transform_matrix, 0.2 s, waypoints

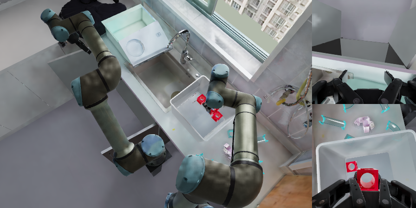R 399 177 887, -1 -21 -98, -99 15 -2, 45. L 36 976 898, 33 -18 -93, -5 98 -20, 88. Camera -132 8 1928, 26 34 -91, 80 -60 0
right matrix: -0.154 -0.988 -0.012 0.399 -0.967 0.153 -0.205 0.177 0.205 -0.020 -0.979 0.887; gripper: 0.045
left matrix: -0.943 -0.050 0.329 0.036 -0.114 0.978 -0.176 0.976 -0.313 -0.204 -0.928 0.898; gripper: 0.088

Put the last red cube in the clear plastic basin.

right matrix: -0.032 -0.999 -0.003 0.403 -0.978 0.032 -0.208 0.262 0.208 -0.004 -0.978 0.794; gripper: 0.005
left matrix: -0.943 -0.052 0.329 0.036 -0.115 0.978 -0.176 0.976 -0.313 -0.204 -0.928 0.898
